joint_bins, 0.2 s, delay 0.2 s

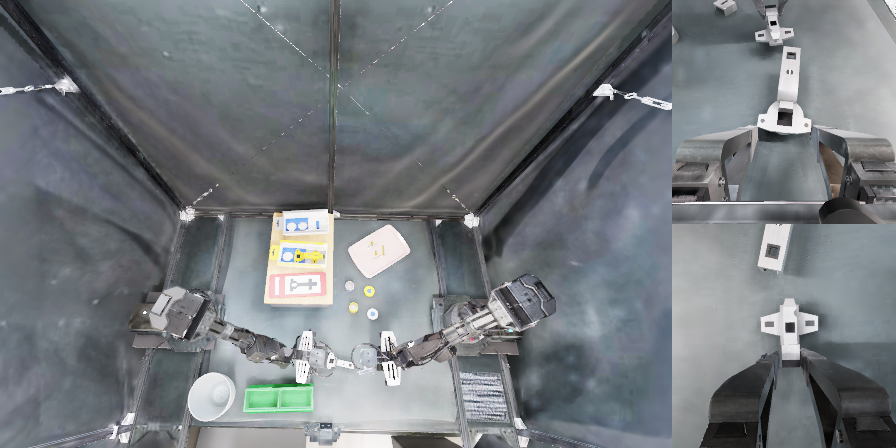R joints 26 -3 49 -19 22 39, -121 -156 38, -5 40 -92, 100 5 -4, 14. L joints -18 20 35 135 14 -145, -122 3 19, -8 -72 -69, -100 10 1, 48. Camera -164 1 1135, 44 -2 -90, 1 -100 3

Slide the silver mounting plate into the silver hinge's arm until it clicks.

135 133 126 101 132 172 0 128 128 128 128 128 128 20
